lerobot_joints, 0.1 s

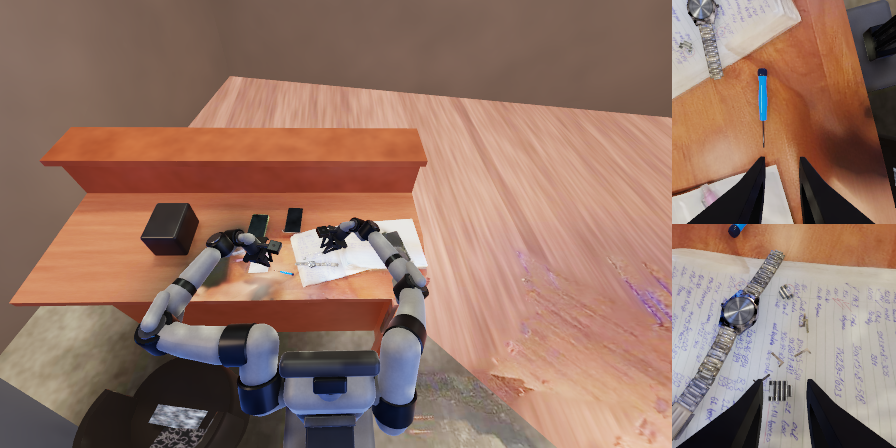R joints -51 16 -42 -62 4 -1 -81, 535 20 38, -22 63 -74, 94 35 2, 27. L joints -45 71 -38 -108 12 4 -83, 435 226 100, -11 -41 -91, -97 25 0, 21. Camera -121 0 1042, 62 -2 -79, -2 -100 2
{"right_j1.pos": -51.4, "right_j2.pos": 16.5, "right_j3.pos": -42.3, "right_j4.pos": -61.7, "right_j5.pos": 4.1, "right_j6.pos": -1.0, "right_j7.pos": -80.9, "right_grip.pos": 30, "left_j1.pos": -45.3, "left_j2.pos": 70.8, "left_j3.pos": -37.5, "left_j4.pos": -108.0, "left_j5.pos": 12.0, "left_j6.pos": 4.2, "left_j7.pos": -82.9, "left_grip.pos": 23}

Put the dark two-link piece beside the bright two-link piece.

{"right_j1.pos": -50.3, "right_j2.pos": 17.0, "right_j3.pos": -42.7, "right_j4.pos": -62.4, "right_j5.pos": 4.2, "right_j6.pos": -1.3, "right_j7.pos": -79.8, "right_grip.pos": 31, "left_j1.pos": -45.3, "left_j2.pos": 70.8, "left_j3.pos": -37.5, "left_j4.pos": -108.0, "left_j5.pos": 12.0, "left_j6.pos": 4.2, "left_j7.pos": -82.9, "left_grip.pos": 24}
